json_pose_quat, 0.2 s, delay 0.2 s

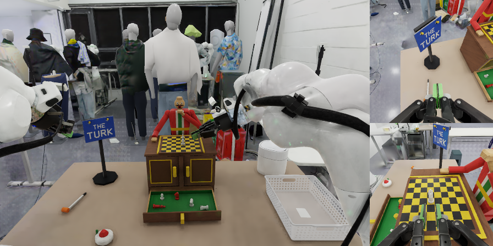R 616 -60 246, -3 91 -42, 100 3 0, 21. L 436 378 331, 71 -13 -69, -18 -98 0, 0. Camera -309 -22 623, 94 0 -33, 0 -100 -1
{"right": {"position": [0.616, -0.060, 0.246], "rotation": [0.389, -0.586, -0.604, -0.375], "gripper": 0.021}, "left": {"position": [0.436, 0.378, 0.331], "rotation": [0.035, 0.915, -0.082, 0.392], "gripper": 0.000}}

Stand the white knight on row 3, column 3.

{"right": {"position": [0.615, -0.069, 0.251], "rotation": [0.389, -0.586, -0.605, -0.373]}}
